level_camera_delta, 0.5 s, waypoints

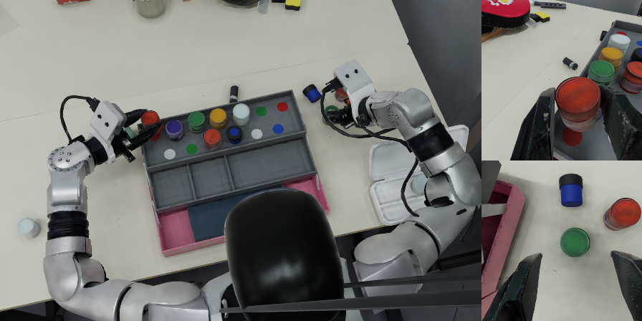R 202 869 473, -30 83 47, 84 0 54, 55. L -170 807 415, 72 26 65, 67 -1 -74, 34. Camera 950, 0 92 38, 100 0 0

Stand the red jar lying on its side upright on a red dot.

R492548518500500500492 L498538500500500500488
